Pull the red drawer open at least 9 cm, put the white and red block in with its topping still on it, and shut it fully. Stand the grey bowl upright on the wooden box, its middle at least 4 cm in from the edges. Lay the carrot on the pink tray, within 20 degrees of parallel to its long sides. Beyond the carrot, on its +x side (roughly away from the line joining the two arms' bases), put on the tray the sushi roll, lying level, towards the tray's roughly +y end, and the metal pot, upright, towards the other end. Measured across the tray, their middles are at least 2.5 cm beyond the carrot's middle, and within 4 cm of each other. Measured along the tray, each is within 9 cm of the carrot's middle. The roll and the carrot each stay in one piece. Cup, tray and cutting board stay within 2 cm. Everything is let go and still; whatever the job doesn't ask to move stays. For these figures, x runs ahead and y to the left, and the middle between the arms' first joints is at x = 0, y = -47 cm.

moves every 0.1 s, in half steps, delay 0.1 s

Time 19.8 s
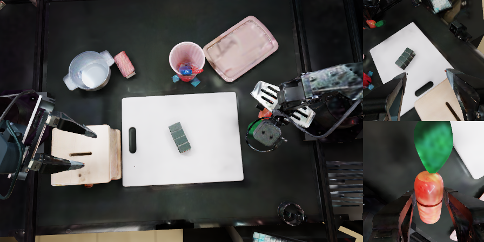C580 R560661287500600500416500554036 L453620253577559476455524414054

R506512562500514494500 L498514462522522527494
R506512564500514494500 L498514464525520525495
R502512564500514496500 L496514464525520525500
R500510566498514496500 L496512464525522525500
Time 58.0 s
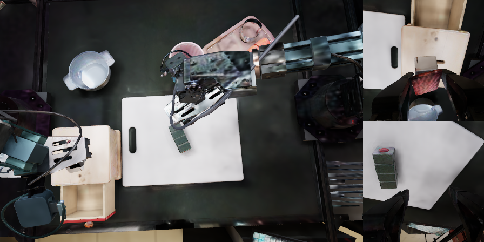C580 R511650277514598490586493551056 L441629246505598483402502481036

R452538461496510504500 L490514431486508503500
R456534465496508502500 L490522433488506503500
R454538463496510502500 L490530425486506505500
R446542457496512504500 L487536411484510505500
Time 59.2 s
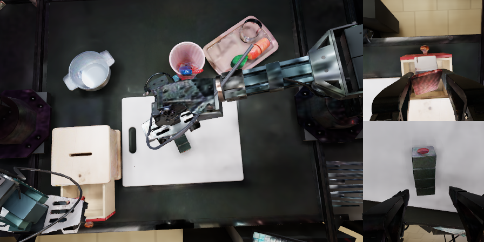C580 R499659267510598484591498542056 L438639216505591459400503494036

L493570520502498508500
L494564526502496508500
L494558528504496508500
L494558528504496508500
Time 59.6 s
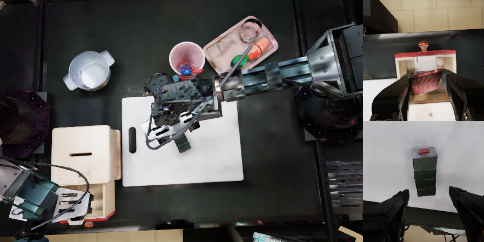C580 R498660267510598484591498542056 L438646220505591459400503494036

L493554524506498508500
L493552520510498509500
L491548512523498509500
L494546508537498510500
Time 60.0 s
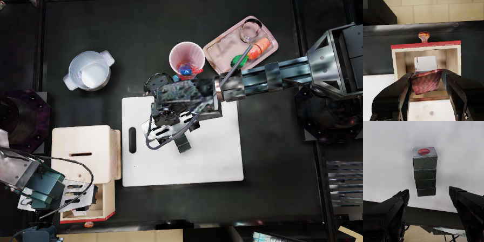C580 R498660267510598484591498542056 L438651224505593464400503493036

L492542498543500511500
L494538496548502509500
L496538498548502507500
L496538500548502507500
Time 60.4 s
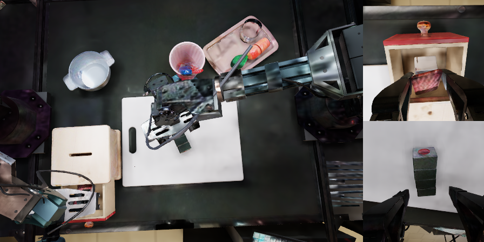C580 R498660267510598484591498542056 L437655224502599489400501492036

L496538500538502506500
L496538500528502506500
L498532500516502505500
L496530502510500505500
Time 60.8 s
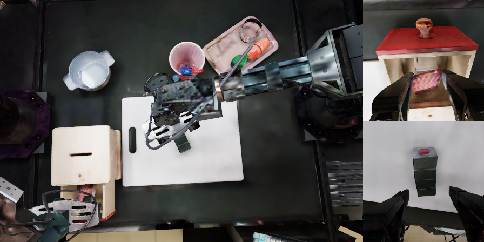C580 R498660267510598484591498542056 L437659224501600505400501494036

L496530500
L496532500
L494534500
L492536502
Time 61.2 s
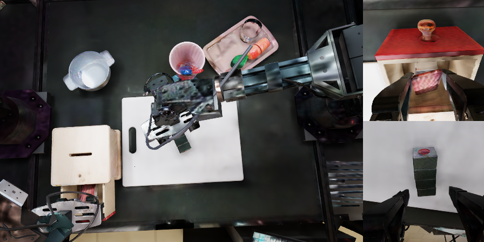C580 R498660267510598484591498542056 L438660224501600506400502493036

L490532503
L488528505504500504500
L488524505504500504500
L490522505504500504500
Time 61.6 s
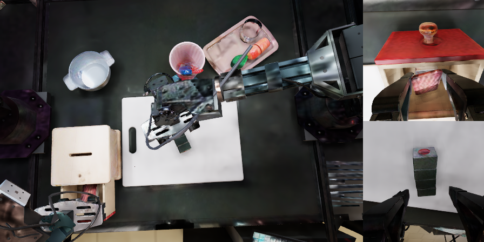C580 R498660267510598484591498542056 L438662224502600505400502494036

L490520505506500504500
L490520505506500504500
L490516503
L494512504
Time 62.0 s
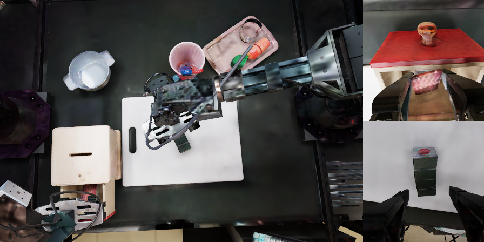C580 R498660267510598484591498542056 L437664224500600507400501494036

L496506500
hold
hold
hold
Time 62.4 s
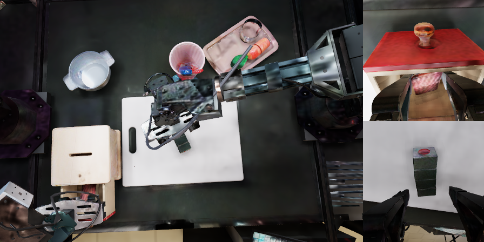C580 R498660267510598484591498542056 L437664224500600508400500494036

hold
L500500500500500500514
L500500500500500500509
L500500500500500500505
hold
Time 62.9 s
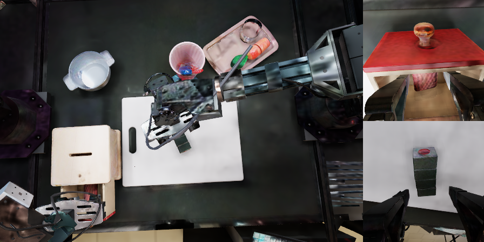C580 R498660267510598484591498542056 L437664224500600508400500494045

hold
hold
R500520496 L500472498
R498542494500502500500 L500446496
R502552492 L504418492
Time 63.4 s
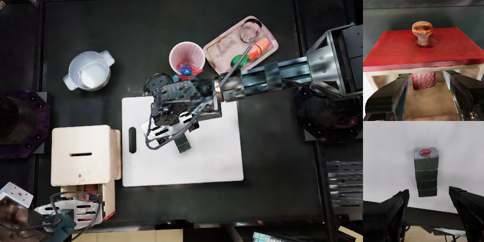C580 R498662267508598485591499541056 L436662225498599510400499494045

R506552492 L509404486
R506538496 L507424488
R506536496 L505422488
R506536496 L505420488
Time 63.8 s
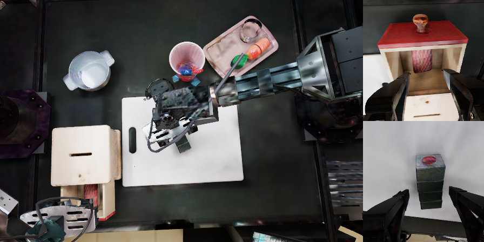C580 R497668266508598485591499541056 L436651224498599510400499494045

R508532496 L507428490494500498500
R508520496 L506454492494500498500
R508512498 L504472494
R508506498 L506480496
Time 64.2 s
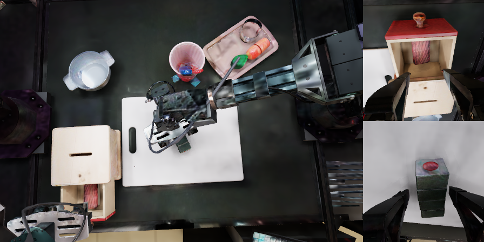C580 R498672266508598485592499540056 L436644223498599510400498493045

R508506498 L506482496
R506504498500500498494 L506482496
R506504498500500498494 L506482496
R506504500500500498488 L504486496
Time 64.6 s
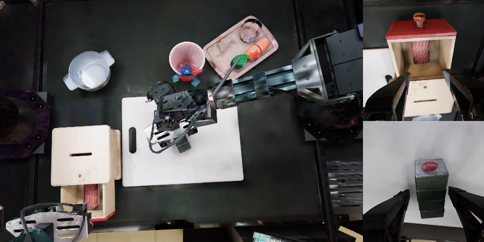C580 R498672266509598485591498540051 L437643223499600509400499494045

R504504500500500500488 L504492498
R502502500500500500488
R500500500500500500488
R500500500500500500488
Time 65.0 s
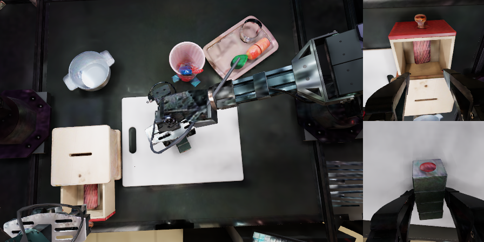C580 R498673266509598485591498540037 L437642222499600508400500494045

R500500500500500500488
R500498500500500500494
R500498500500500500494
R500498500500500500494
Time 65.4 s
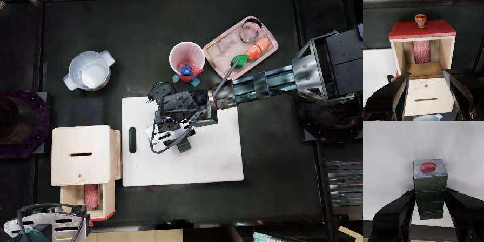C580 R498673266509598485591498540036 L437642222499600508400500494045

R500500500500500500504
R502482504
R504468506
R502460508
R495452510
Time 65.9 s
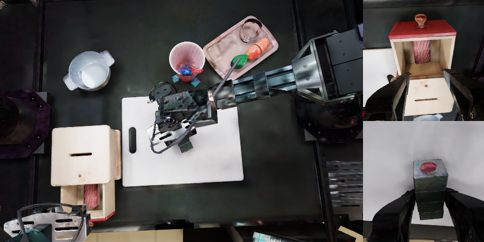C580 R500672266512598485591495541036 L437642222499600508400500494045

R491450512500500506500
R491454512500502506500
R489456511500502508500
R487456513500502508500
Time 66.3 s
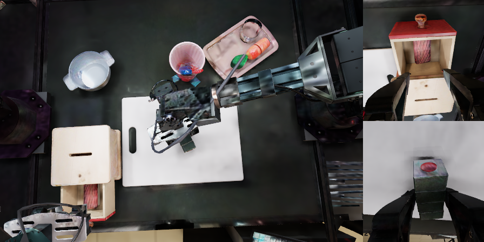C580 R502668266513598485591495542036 L437642223499600508400500494045

R485458513500502508500
R485458515500502508500
R485462515500502508500
R485468513500502508500
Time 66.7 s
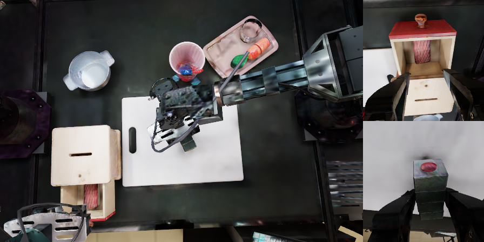C580 R502665267513598485591495542036 L437642222499600508400500494045

R483470513500504508500
R485474511500504508500
R485474511500502508500
R485474511500502508500
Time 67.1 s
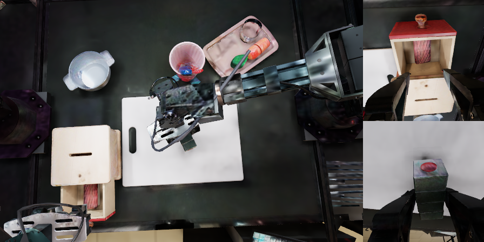C580 R502664267512598485591495542036 L437642222499600508400500494045

R487482509
R492488506
R496494502
hold
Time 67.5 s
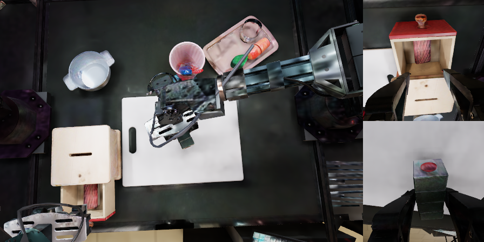C580 R500662268509598484591498541036 L437642222499600508400500494045

hold
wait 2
R514476509500502500500 L502500528500502500500
R525448517 L507498554500506500500
R527450520500504498500 L507500558502506502500
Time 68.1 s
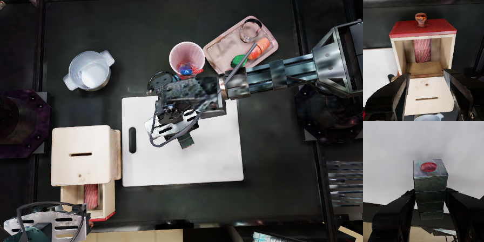C580 R500657269507598484591500541036 L438641226500600507400500496045

R539456526500514496500 L504504568502506502500
R546458529500522494500 L502506574502510504500
R548458529500524496500 L502506574502508504500
R554460531500528496500 L501508578504508504500
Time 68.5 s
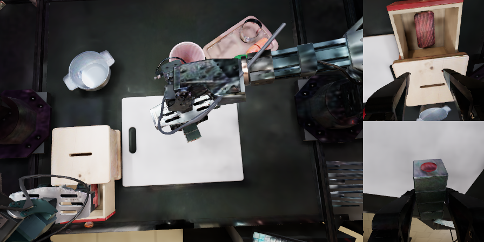C580 R506646273505599484595500531036 L439640237499600506400499501045

R560462534500530494500 L501508580504510504500
R556472529500526494500 L500510570504508506500
R560482536500528494500 L500512568502508506495
R566490540498532494500 L498512570502508506495
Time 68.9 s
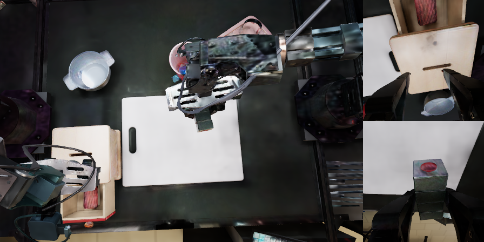C580 R514638279502599483599501515036 L441640249498600507400498507043

R558496539498530494500 L496512564502508506500
R557506547498530494500 L496512562502508506500
R559514552498532492500 L496514564502510506500
R553518551498532492500 L498514560502508506500
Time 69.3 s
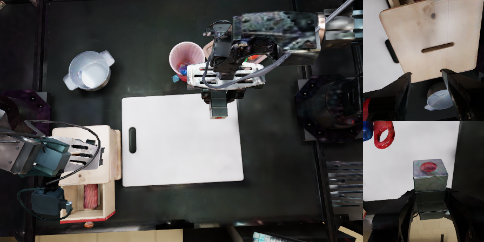C580 R523635287498599483600501497036 L442640260497600507401496513041

R547528557498532492500 L498518562502506506500
R542536563498534494500 L496520562502508506500
R539538558498532494500 L495520556500508506500
R532544562498532492500 L495520558500508506500
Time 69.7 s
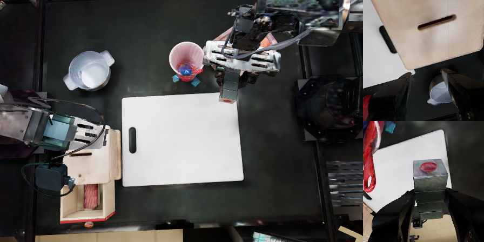C580 R530636298495599484597502478036 L443641270496600507402495518041

R528552562496534492500 L494524560500508508500
R525550558496532492500 L495522556500506508500
R522552561496532492500 L495526558500506508500
R520556561496534492500 L495532558500510508500
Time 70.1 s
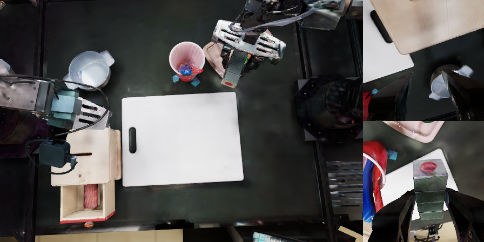C580 R533640309492599485592502460036 L443642280496600506403494523041

R519558557496532492500 L493534556500508508500
R517564559494532492500 L493536556499508510500
R514570561494532492500 L493538558499508510500
R515572559492532492500 L491538556497508510500
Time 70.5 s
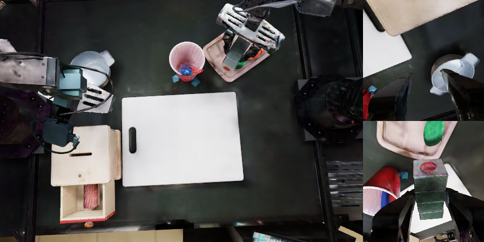C580 R534646320488598488582503443036 L444646290495600506404494529041

R513574559492532492500 L491540558497508510500
R513574559492532492500 L491542558497508510500
R511578559492534492500 L490542560497508510500
R509578555494530492500 L490544562497508510500
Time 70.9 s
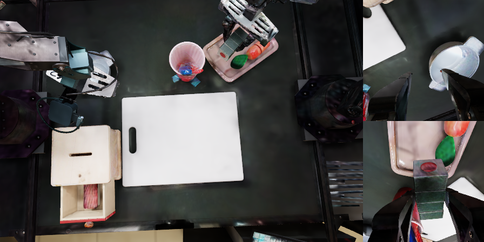C580 R534654332486598489570502429036 L444650301493600505406492534041

R507574545494526492500 L493540558498508508500
R504566534494520494500 L495534552498506506500
R503552524494516496500 L496528536498504506500
R503550510494508496500 L497520518498502506500
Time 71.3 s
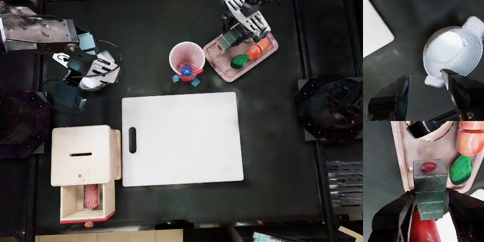C580 R535662339486599491561501421036 L444654310492600504408491537041

R504550500494504496500 L496516504498502506500
R504548496494502496500 L496512498
R508546492494502494500 L496510498
R513544489494502492500 L494512498
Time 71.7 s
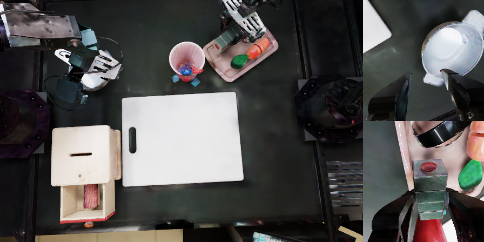C580 R533665341484598491559502420036 L444655311492600504408491537041

R515546487494500492500 L496512498
R515546485492500492500 L496510498
R515548485492500492500 L498506498
R515546485492500494500 L498504500
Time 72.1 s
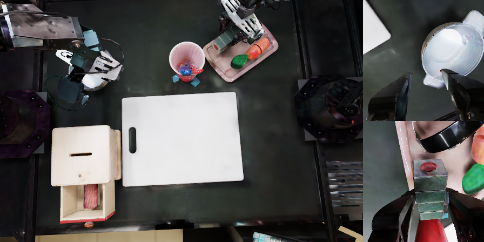C580 R533668341485598492559502419036 L444656311490599503408489538041

R515540485492500494500
R517536485492502492500
R517532487492502492500
R517530487494500492500
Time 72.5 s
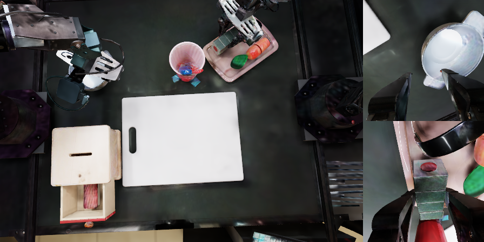C580 R533669341484598491560502420036 L443656311490599503408489538041

R517530487494500492500
R517530485492500492500
R513522489494502494500
R508514492
R504506496
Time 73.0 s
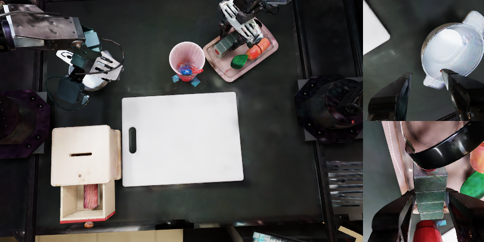C580 R535673340487599489559499419036 L443656311490599503408489538041

R502504498
hold
hold
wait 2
R500500500500500500514
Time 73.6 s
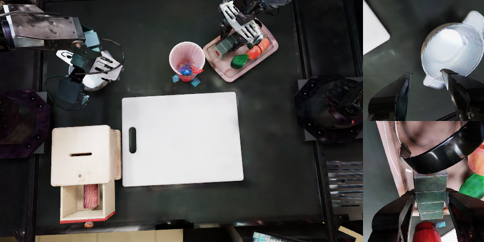C580 R535673339488599489559498419036 L443656311490599503408489538041

R500498500500500500510
R498498500500500500506
hold
hold
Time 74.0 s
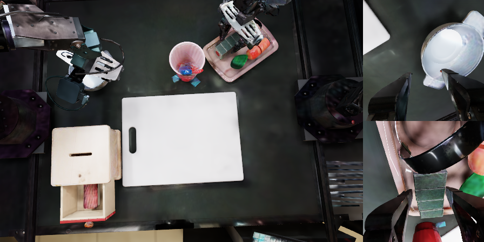C580 R535673339488599489559498419046 L443656311490599503408489538041

hold
R500476500 L498520500
R502454502 L498540502500498500500
R500426508 L496552502
R497410514 L494552502
R499406514504500504500 L494548502
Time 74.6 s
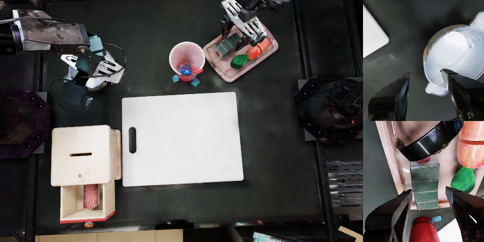C580 R536665339490599487559495419046 L443663311490599503408489538041

R499406514504500504500 L494546502
R499434512 L494530504
R495460512504500504500 L494514502
R495480510 L494504502
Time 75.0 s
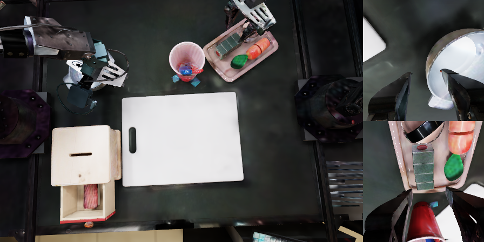C580 R537655339490599487559496420046 L443669311490599503408489538041

R493484510504500504500 L496502502
R493484510504500504500 L494502500500498500460
R493484510504500504500 L494502500500498500460
R496488508 L496500502500498500473
